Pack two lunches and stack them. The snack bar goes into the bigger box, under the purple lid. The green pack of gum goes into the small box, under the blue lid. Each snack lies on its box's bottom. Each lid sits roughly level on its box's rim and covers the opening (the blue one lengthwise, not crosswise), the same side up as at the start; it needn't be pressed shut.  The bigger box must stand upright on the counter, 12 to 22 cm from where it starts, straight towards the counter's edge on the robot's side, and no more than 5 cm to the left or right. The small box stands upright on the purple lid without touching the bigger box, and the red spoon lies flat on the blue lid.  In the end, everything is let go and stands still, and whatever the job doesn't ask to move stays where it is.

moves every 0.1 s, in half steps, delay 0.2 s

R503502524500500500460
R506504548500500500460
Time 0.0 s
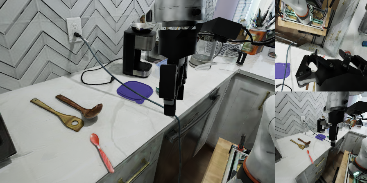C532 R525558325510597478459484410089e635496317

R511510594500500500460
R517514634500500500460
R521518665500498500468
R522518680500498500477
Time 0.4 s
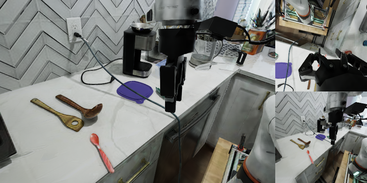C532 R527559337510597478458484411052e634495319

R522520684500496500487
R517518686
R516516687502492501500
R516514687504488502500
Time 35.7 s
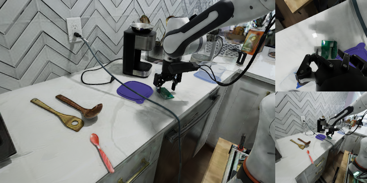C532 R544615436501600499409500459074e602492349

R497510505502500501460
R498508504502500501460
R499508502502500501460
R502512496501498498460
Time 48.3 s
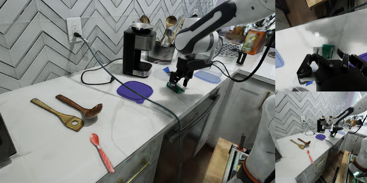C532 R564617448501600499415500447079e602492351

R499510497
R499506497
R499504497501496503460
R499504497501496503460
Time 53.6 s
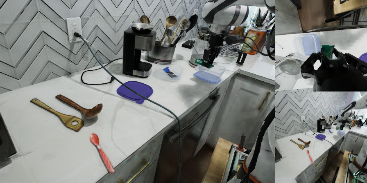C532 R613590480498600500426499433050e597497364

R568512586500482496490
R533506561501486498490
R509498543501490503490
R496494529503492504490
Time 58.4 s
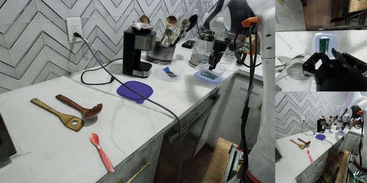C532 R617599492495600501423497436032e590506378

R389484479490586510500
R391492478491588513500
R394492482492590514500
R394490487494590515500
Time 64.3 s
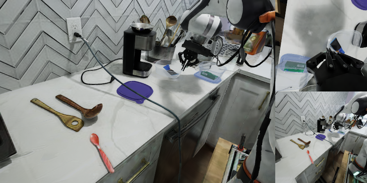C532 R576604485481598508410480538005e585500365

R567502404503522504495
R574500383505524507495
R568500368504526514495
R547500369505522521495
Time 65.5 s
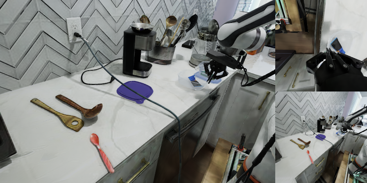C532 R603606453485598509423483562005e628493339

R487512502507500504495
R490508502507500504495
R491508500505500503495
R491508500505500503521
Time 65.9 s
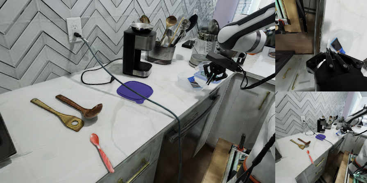C532 R603607453485598510423482561005e629493338

R491508500505500503521
R491506500505500503520
R493502501504500502510
R496498500
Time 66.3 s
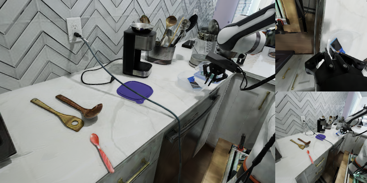C532 R602608453484598512423480561026e628493338

R497496501
R497496501
hold
hold
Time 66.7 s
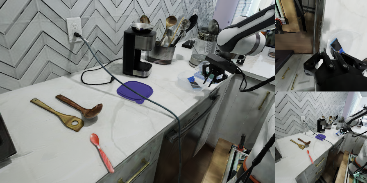C532 R602608453484598513423480561026e628493338

hold
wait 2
R500474500
R500450500
R459440487497496496506
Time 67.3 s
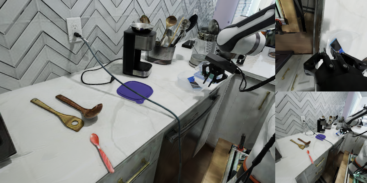C532 R601607453483598513424479561026e629493337

R420440471494494494506
R377454455490492488505
R355470448489492483500
R347486443488492480500
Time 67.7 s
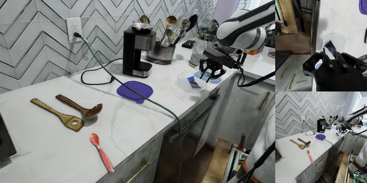C532 R587599450482598512421479558033e628492335

R346498445486492479500
R346512450487492477500
R347522455487494477500
R344534458488496480500
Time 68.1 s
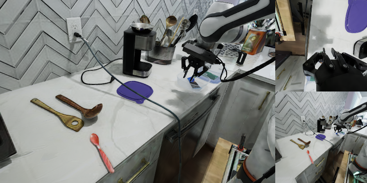C532 R565597442487599508417485554033e623491336

R340540460488496480500
R349542465488496480500
R358540470490496481500
R389534479491498484500
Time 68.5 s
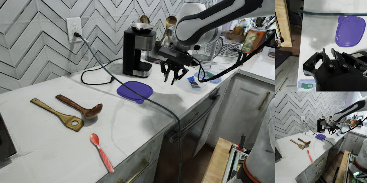C532 R540601433492600504414491550033e612491341

R416526487492500485500
R454516496493502487500
R479508500494504490500
R493502501496504491500
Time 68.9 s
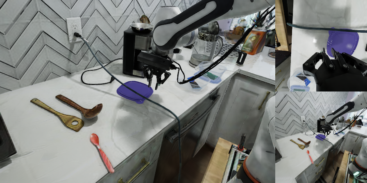C532 R525606430497600502412496547033e600491346

R498500499495504493500
R499500497495504493500
R499500497495504493500
R498502499497504494500
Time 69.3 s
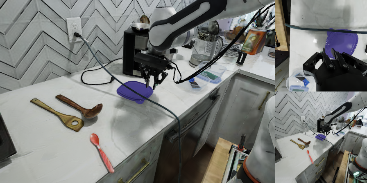C532 R524606430498600501412497548033e598492347

R497502501
R499504502
hold
hold
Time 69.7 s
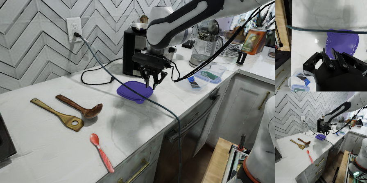C532 R524606430500600499413501549033e596492347

hold
hold
hold
hold
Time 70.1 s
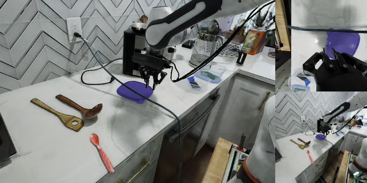C532 R524606430501600499413501550033e596492348

hold
R496518495502502501500
R493538492502506501500
R493554492502506501500
R491564495501506503500
R491564500
R494560503
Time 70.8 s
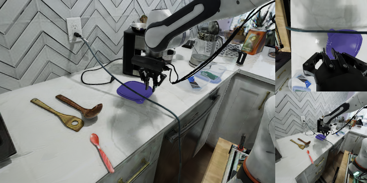C532 R524611429502600498414502552033e593493348

R494542506
R494528506
R494516506504500505500
R495516504
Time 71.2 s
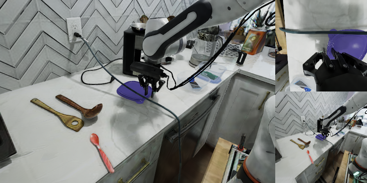C532 R523616429502600498415503553033e591493349

R495516504504498505468
R496516503503498504467
R500516500502498501471
R505516496500498500481
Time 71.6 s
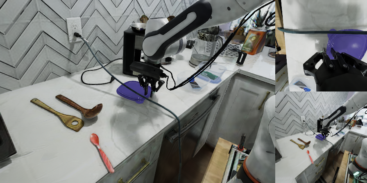C532 R522616430500600499415500553020e591493350

R505516496500498500487
R505516496500498500487
R505498496500498500487
R505480496
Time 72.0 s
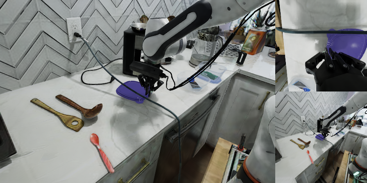C532 R522616430500600500415500553013e591493349

R505480496
R505480496
R505480496
R505480496
R505482496
R507486495
R508492498
R507498499
R506502501
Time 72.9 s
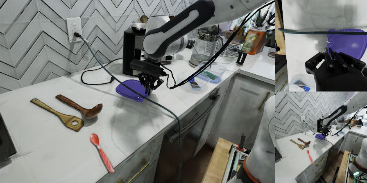C532 R522613429499600499415500553013e593493349

R504504500
hold
hold
hold
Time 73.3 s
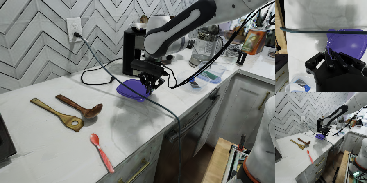C532 R523613429500600499415500552013e593493349

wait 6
R518500514
R538498527
R566466537
R585432541500500500490
R598392534499502502490
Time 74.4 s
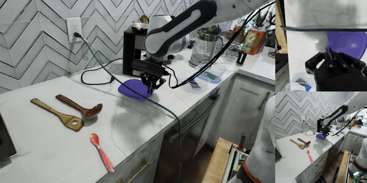C532 R527613432501600500415501553013e595492348

R601364527498504504490
R624390527498506504490
R644428531498508504490
R661474534499508502490
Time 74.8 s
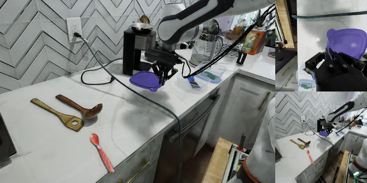C532 R543598438501600500417501556013e605491345

R668504533499510502490
R666520529499510502490
R661522529498508504490
R645518530500508504490
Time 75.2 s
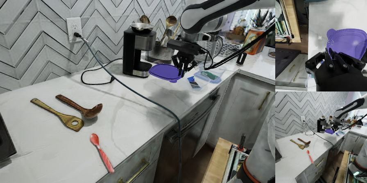C532 R569594445502600500421502562013e615490341

R631516531500506504490
R607514530503504504490
R590512530503504504490
R566516526
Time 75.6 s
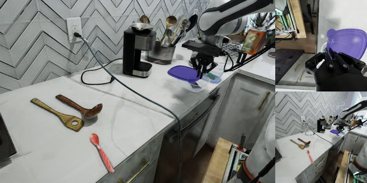C532 R592596448501600498425502566013e618491339

R548520525
R526530523
R514538521
R504544518
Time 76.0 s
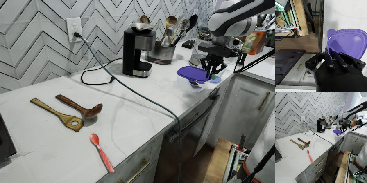C532 R601598450500600498426502568013e619491339

R500546516
R498534517
R496524516
R496514516
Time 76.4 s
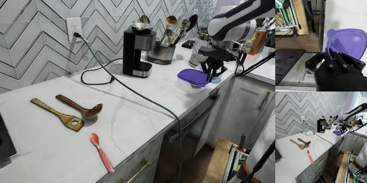C532 R602603450502600498426503567013e618491341

R495512513
R495512513503500504514
R495512513503500504511
R494510511503500504511
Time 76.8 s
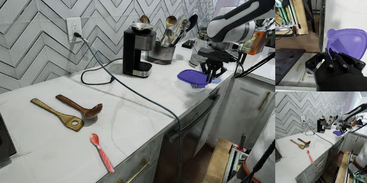C532 R602603451502600498426502567013e617491342

R494508508
R495504504
R496504503
hold
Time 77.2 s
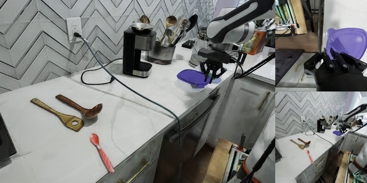C532 R602604452500600500426500567024e617491342

hold
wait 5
R500476500500500500506
R500454500500500500506
R525436520503500504500
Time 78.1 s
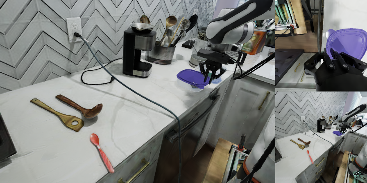C532 R601604452500600500426500567026e617491343

R551424536502500505500
R588438560504500509500
R614460579506500510500
R630480592506500510500
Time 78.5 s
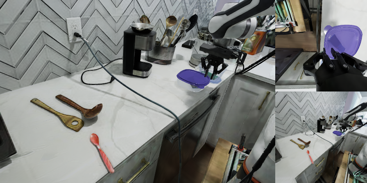C532 R608595460495600505426493567030e616491344

R635494604505500507500
R624502607505500503500
R616506605505500498500
R589510584
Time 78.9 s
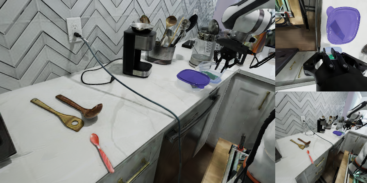C532 R626592473485598512428481567030e611493353

R569512562497498494500
R540510535493498496500
R521506516492498498500
R509502505493498501500
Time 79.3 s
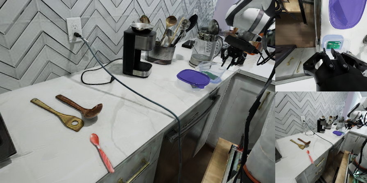C532 R635594482487598514428481566030e603496363

R501500498495498502500
R500500496495498502500
R499500493494498503500
R501500494
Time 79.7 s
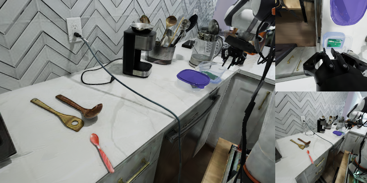C532 R636594484488598513427482566030e601498367

hold
hold
hold
hold
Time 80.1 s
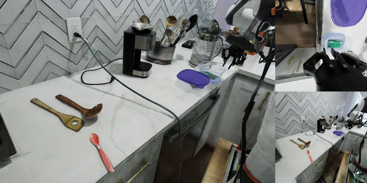C532 R637594483487599511427483566030e601498367

hold
hold
hold
hold
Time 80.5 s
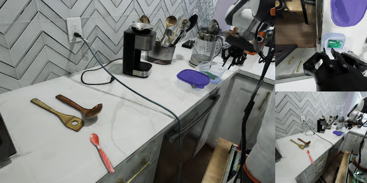C532 R637594483487599511427483566030e601498368

R497510501507502495500
R497522501513502489500
R497534501516502486500
R494544494515502485500
R493544487510502490500
R494540486507502495500
R498524487506502497500
